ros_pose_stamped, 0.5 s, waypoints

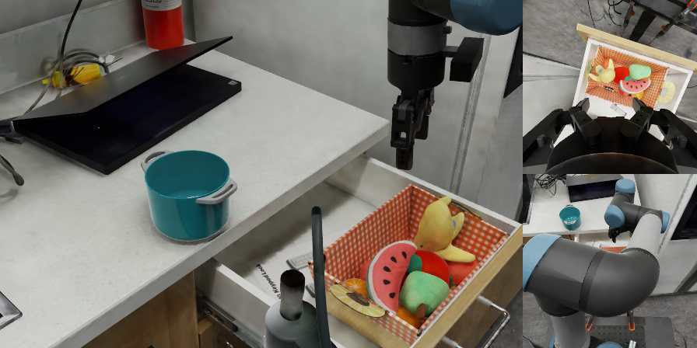R 546 -61 270, -11 -3 -99, -37 93 2, 85. Camera 149 595 746, 60 -55 -58, -67 -74 0
pose: {position: {x: 0.5462, y: -0.0612, z: 0.2703}, orientation: {x: 0.190, y: -0.980, z: 0.002, w: 0.057}}
gripper: {position: 0.0850}

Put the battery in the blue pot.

pose: {position: {x: 0.5653, y: -0.0663, z: 0.2228}, orientation: {x: 0.034, y: -0.997, z: 0.000, w: 0.065}}
